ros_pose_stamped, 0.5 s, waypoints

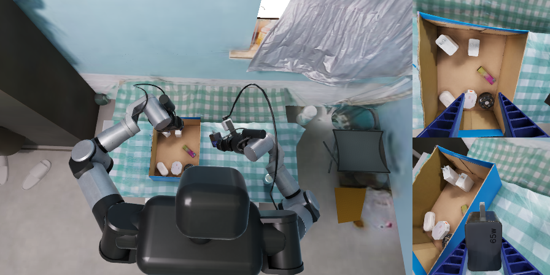R 392 -52 165, 35 59 -73, 53 -76 -37, 41. L 420 143 212, 15 -13 -98, 14 -98 15, 51. Camera 27 -12 1341, 30 1 -95, 3 -100 0
right_pose: {position: {x: 0.3924, y: -0.0521, z: 0.1649}, orientation: {x: -0.903, y: -0.220, z: -0.256, w: 0.265}}
right_gripper: {position: 0.0408}
left_pose: {position: {x: 0.4198, y: 0.1435, z: 0.2124}, orientation: {x: 0.992, y: 0.074, z: 0.068, w: 0.072}}
left_gripper: {position: 0.0509}

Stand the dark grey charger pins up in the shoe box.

right_pose: {position: {x: 0.3848, y: 0.0075, z: 0.2130}, orientation: {x: -0.811, y: -0.309, z: -0.369, w: 0.333}}
right_gripper: {position: 0.0000}
left_pose: {position: {x: 0.4003, y: 0.1133, z: 0.2705}, orientation: {x: 0.982, y: -0.064, z: 0.044, w: 0.173}}
left_gripper: {position: 0.0610}
